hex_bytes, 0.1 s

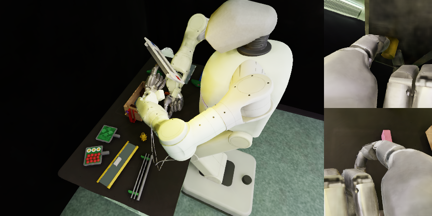R 28 804 622, -46 36 -81, -64 -77 3, 0, tips -24 -95 188, -24 -97 192, -15 -76 100, 4 -80 92, 22 -87 79. L -21 520 735, 39 -83 41, 11 48 87, 13, tips -30 93 190, -30 115 191, -12 79 98, 5 80 91, 24 86 80. Camera 863, 0 76 65, 100 0 0

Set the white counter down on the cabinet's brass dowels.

80782779A7FD82971DDD77ED829824800800800800800800800800800800800800800800800800800800FE7800800800800800800800800800800800800800800800
